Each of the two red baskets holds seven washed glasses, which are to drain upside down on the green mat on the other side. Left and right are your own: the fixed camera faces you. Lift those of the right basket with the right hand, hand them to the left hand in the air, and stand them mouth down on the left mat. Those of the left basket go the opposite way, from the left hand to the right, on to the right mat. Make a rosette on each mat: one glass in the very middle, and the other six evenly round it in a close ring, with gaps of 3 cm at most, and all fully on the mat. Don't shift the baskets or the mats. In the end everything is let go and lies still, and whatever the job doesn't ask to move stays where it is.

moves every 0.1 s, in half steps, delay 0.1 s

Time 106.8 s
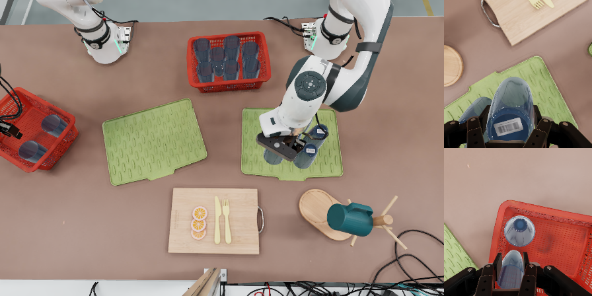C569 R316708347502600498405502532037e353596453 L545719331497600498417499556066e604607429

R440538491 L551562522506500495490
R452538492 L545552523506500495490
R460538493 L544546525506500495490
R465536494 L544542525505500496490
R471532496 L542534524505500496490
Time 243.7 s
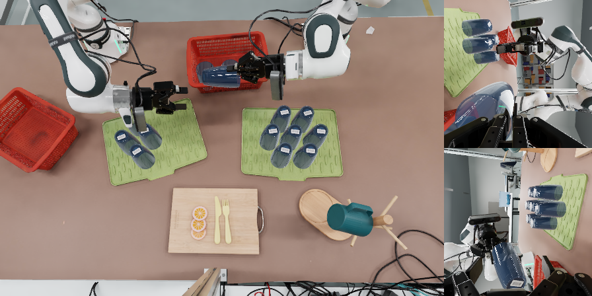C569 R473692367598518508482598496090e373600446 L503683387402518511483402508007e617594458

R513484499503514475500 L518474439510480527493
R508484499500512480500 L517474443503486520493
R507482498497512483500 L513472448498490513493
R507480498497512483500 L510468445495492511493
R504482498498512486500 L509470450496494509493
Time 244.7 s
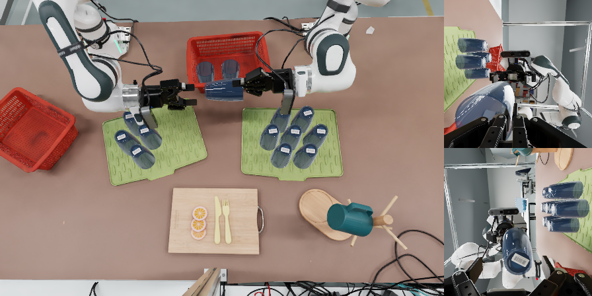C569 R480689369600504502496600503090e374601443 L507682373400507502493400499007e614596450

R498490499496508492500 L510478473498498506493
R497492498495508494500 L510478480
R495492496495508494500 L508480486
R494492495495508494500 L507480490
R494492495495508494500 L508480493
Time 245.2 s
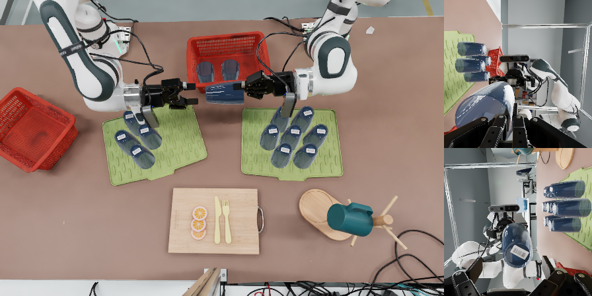C569 R481688369600503503497600503090e375601444 L507681370400506500494400499007e613596449

R494492495495508494500 L508480493
R494494498496508495500 L508480493
R494496501498504496500 L506482495
R493496502 L504488498
R494494501 L502492501
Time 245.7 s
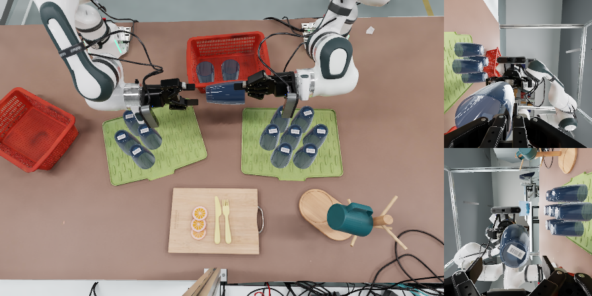C569 R480688368600500499500600501090e375601444 L508680369400504500496400500007e614596449

R496494499 L500496503
R496494499 L499496504
R497496500 L499498504
R499496502 L499498504
R500496503 L500498503
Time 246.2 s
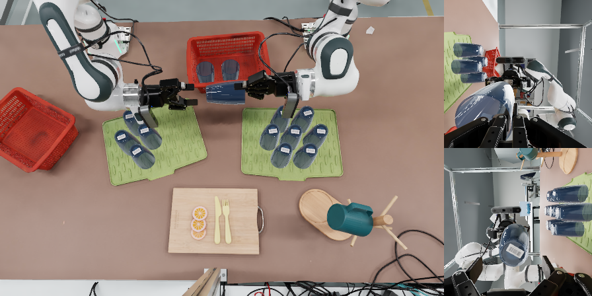C569 R480688368600500499500600501090e374601443 L508679369400504501496400500007e614596449

R500496503
hold
hold
hold
hold
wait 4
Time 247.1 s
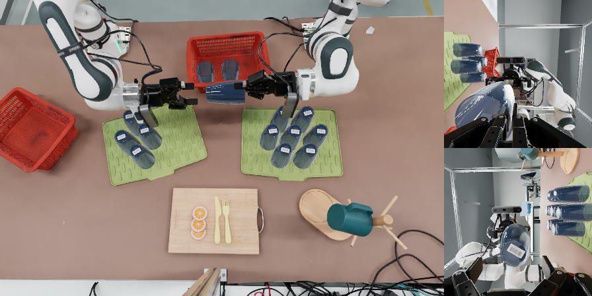C569 R480687368600500499500600501090e374601444 L508679369400503501497400500007e614596449

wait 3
R513500499
R526500502
R549500501
R567500500
R580500496
R586502491
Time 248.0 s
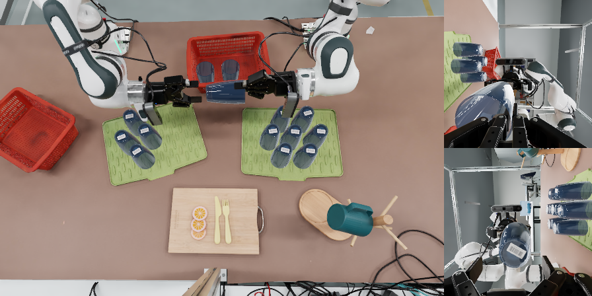C569 R485686370600500499500600501090e375601444 L508679369400504501496400500007e614596449

R579506486
R573512482
R561518478
R553522475
R542524474
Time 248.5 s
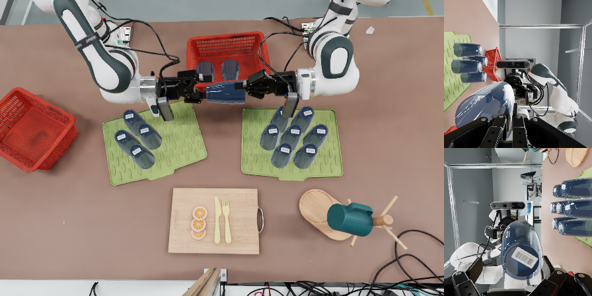C569 R494684372600500499500600500090e378602445 L508679369400504501496400500007e614596449

R533524475
R529522477
R525520479
R525520479501500498460
R523518482500500500460
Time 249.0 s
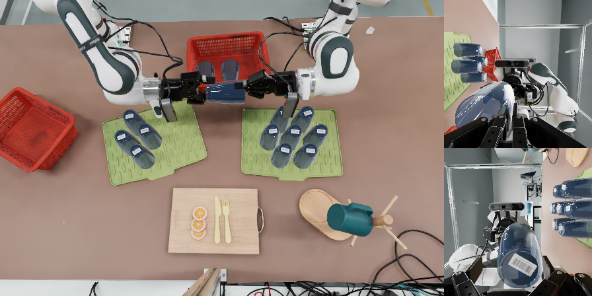C569 R497685371600500499500600500089e379603443 L508679369400504501496400500007e614596449

R518516486500500500460
R512506491498500499460
R505498496498500499460 L495500504
R501494498498500499460 L490498507
R500494500498500499460 L488498509
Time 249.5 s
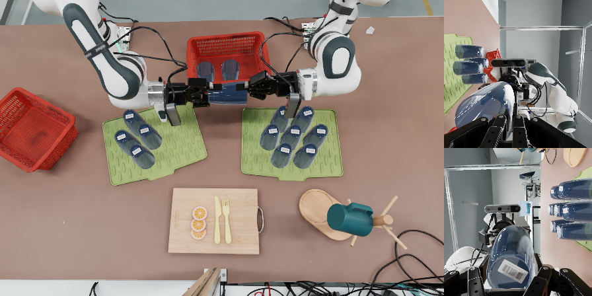C569 R499688369600501499499600502067e381605440 L509679368400504499496400500007e614596449

R500494500 L488498509
R500494500 L488498509
R500494500 L488498509
R500494500 L488498509
R500494500 L491496508500504500529
R500494500 L491498508500504500529
R484494501 L507496508500504500529
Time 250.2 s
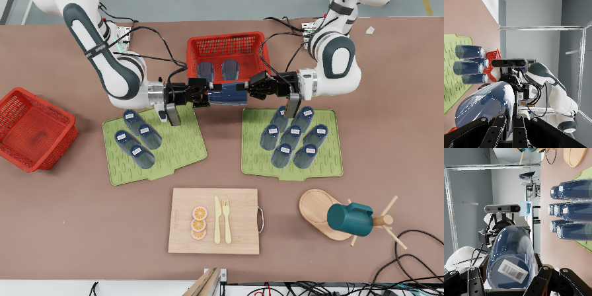C569 R499688369600501499499600501067e381605440 L509679368400504500496400500014e614596449

R469496502 L525498503502502501516
R440496501 L553500502
R419496505 L578502505502500501500
R400502508 L577512524495506494500
R387504509496496502490 L566520546487512483500
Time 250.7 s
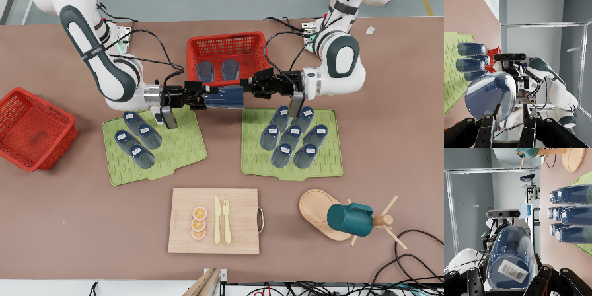C569 R495688366600500497500600502067e380605439 L514680370400506502494400501036e616595451

R388506507491490516490 L537522557481518476500
R397506509487484528490 L516522559477522471500
R410500511484480535490 L503524554473522465500
R422498508484478543490 L492526551472524464500
R433498500483480547490 L487528552473524463500
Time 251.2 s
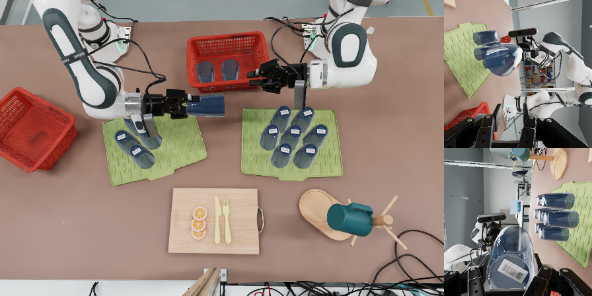C569 R479694362599512503488599494067e376604439 L520685380404524514478404516036e620594458

R438502494483480550490 L485528551473524463500
R440506491483480550490 L486526547474524464500
R439510488485482548490 L484524545474524464500
R439514485485482548490 L484524543474524464500
R439516485483482550490 L482524541474524464500
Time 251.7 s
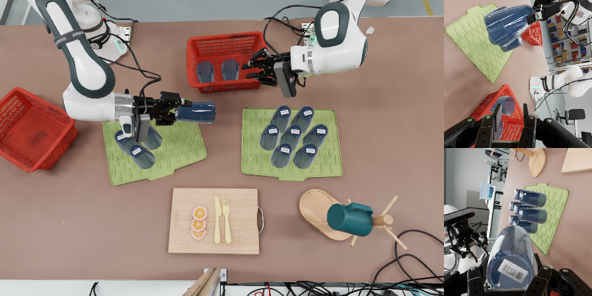C569 R470697358590541513462590478067e374602442 L517690391417551523460417538036e621593466

R440518483483482550490 L481524543474526464500
R441516482483482550490 L481524543474526464500
R443518480483482550490 L481524543476526465500
R439520478483484550490 L481524543476524465500
R441524476483484550490 L480524545476524465500
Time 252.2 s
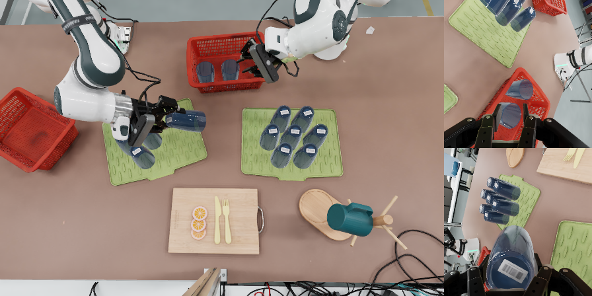C569 R462702353571568516441571461067e375602442 L515696401438574525450438560036e620593470

R440530473483484550490 L480524545476526465500
R441534472483484550490 L479524546476526465500
R442540470483484550490 L480524545476526465500
R442544470483484550490 L480526545476526465500
R444546471483484550490 L477526545478526466500
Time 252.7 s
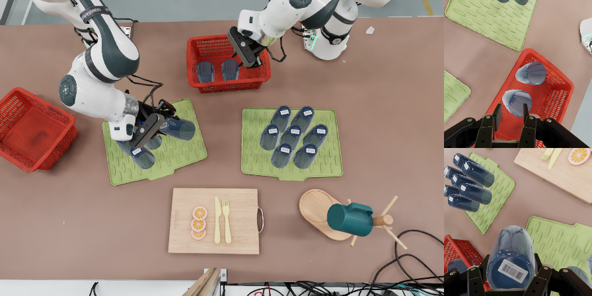C569 R454707349546588514430545445067e377603442 L512700411463591518449464578036e618593473

R446546473482486551490 L477528545479526465500
R446546473482486551490 L474530545480526466500
R448550477481486550490 L470536548482526464500
R448552477481484550490 L469540552486526462500
R448562479485488541490 L466546560492520470500
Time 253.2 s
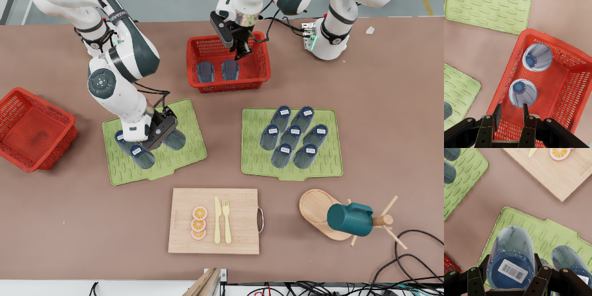C569 R447716345516598506428516432067e382606440 L510704420487599502458493591036e615593475

R449566482489494529490 L463548560499514477500
R453554483493498520490 L471542546503508485500
R451548486495502514490 L477544535507504490500
R453540493497502510490 L481542526508502493500
R455534497497502508490 L481542523508500496500
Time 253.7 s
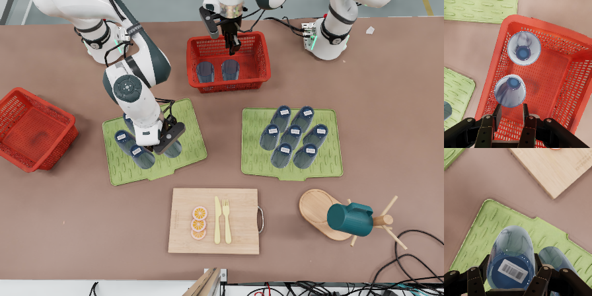C569 R444727343504600501431504428067e387609436 L507710430499600497465503594036e610594471

R457530501497502508490 L480540520507500498500
R459524502497502508490 L480536517507500498500
R459520505497502508490 L485536511507500498500
R459516505497502508490 L487536508507500498500
R459516505498502506490 L489536505507500498500
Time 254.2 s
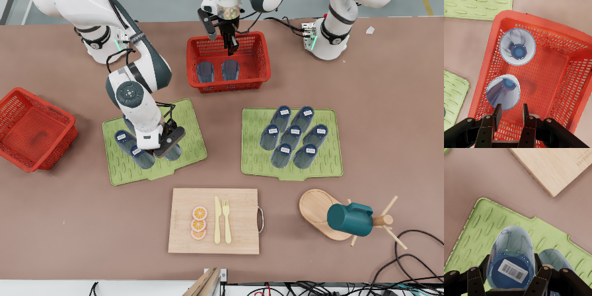C569 R443733342503600501430503428067e388611434 L505714433500600497465503594036e608594469

R459518505500502507490 L489538505507500498500
R459518505500502507490 L489538505506500499500
R462512504498500506490 L492534504506500499500
R463508503498500506490 L492528504506500499500
R463502503498500506490 L494522505506500499500
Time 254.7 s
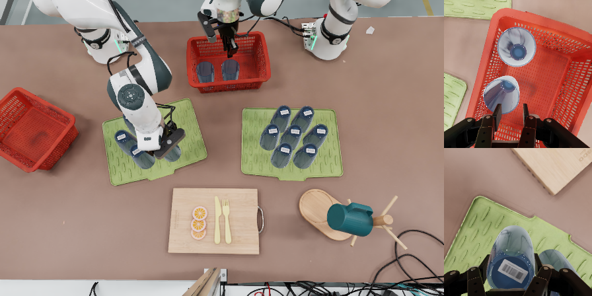C569 R442736343503600501430502429067e388612434 L505717433499600497465502594036e607595467

R464500506498500506490 L492520504506500499500
R464498506498500506490 L493518502506500499500
R464498506498500506490 L495518504507500498500
R468498506 L495518504507500498500
R475494507 L493512502
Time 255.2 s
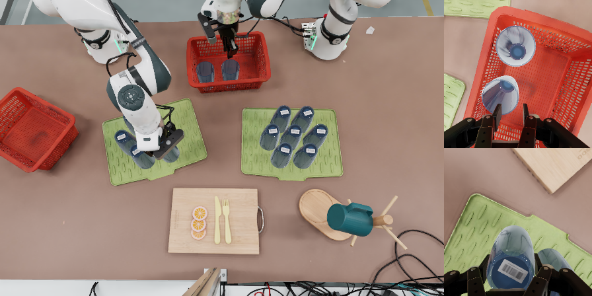C569 R440737342501600500431501428067e388612434 L505719434500600498465502594036e606595466

R487490508 L491506498
R496486509 L492498497
R501486508 L494494498
R502492507 L498494499
R504498505 L503496500
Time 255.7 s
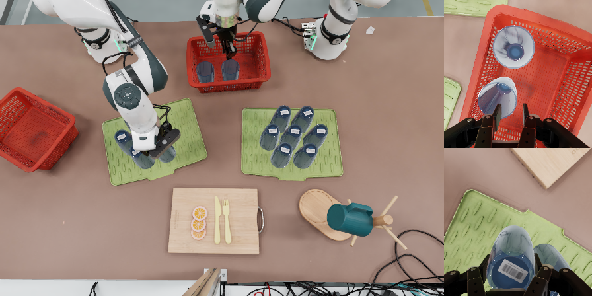C569 R437736343500600499430500429067e387610434 L504720434500600501465499594036e604595463

R503502502 L504498501
R503504500 L507498500
R501504498 L507498500
R500504497 L507498500
R500504497 L506498499
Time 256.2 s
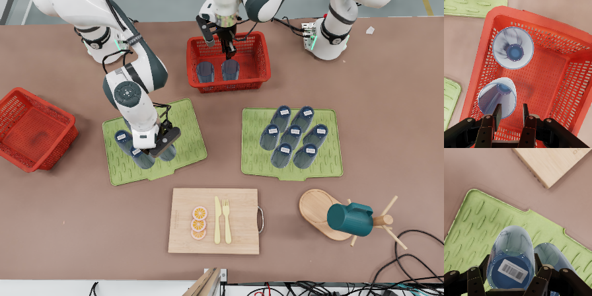C569 R438735343500600500430500429067e387610435 L503720434500600501465499594036e604595463

R500504497 L506498499
R501504496 L503498500
R502504497 L503496500
R502504497 L503496500
R502504497
R502504497
R501504496
R498512499 L502510501
R494520501 L500524503
R494524501499500502490 L502540504
R494526501 L500556507
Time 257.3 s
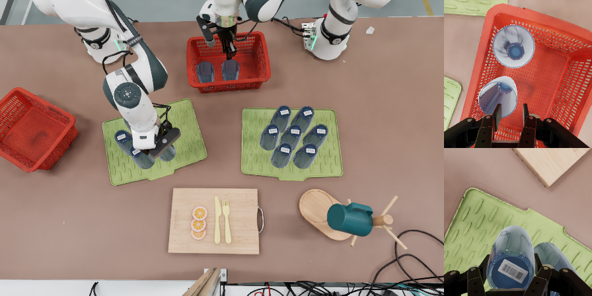C569 R437737344500600500430500429067e387610435 L504721434501600500466500594036e604595463

R498524499 L494566508
R501522498 L488574509
R501518498 L486576509
R501514498 L486574509
R501510498 L486566509
